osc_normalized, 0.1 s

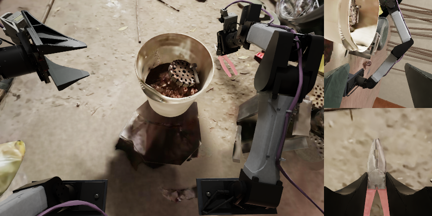R 587 -310 65, 55 21 -81, 34 -94 -1, 27. L 309 159 378, 54 -77 -33, 18 -28 94, 86. Camera 72 -21 696, 35 -2 -94, -1 -100 1

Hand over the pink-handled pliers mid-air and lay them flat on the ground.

[0.004, 0.006, 0.004, 0.000, 0.000, 0.000, 1.00, 0.000, 0.000, 0.000, 0.000, 0.000, 0.000, -1.00]
